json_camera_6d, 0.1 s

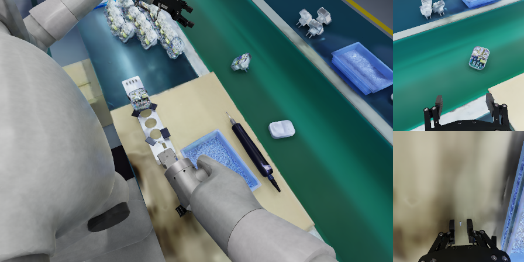R -12 220 657, 1 46 89, 83 -50 26, 19. L -25 -400 786, 82 20 54, 8 89 -44, 71. Camera 701, 0 -47 -88
{"right": {"position": [-0.012, 0.220, 0.657], "rotation": [-0.563, -0.731, 0.386, 0.827, -0.502, 0.255], "gripper": 0.019}, "left": {"position": [-0.025, -0.400, 0.786], "rotation": [0.567, -0.404, -0.718, 0.076, 0.893, -0.443], "gripper": 0.071}}

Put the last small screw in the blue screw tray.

{"right": {"position": [-0.014, 0.222, 0.658], "rotation": [-0.561, -0.732, 0.386, 0.828, -0.498, 0.258], "gripper": 0.019}, "left": {"position": [-0.025, -0.400, 0.786], "rotation": [0.567, -0.404, -0.718, 0.076, 0.893, -0.443], "gripper": 0.071}}
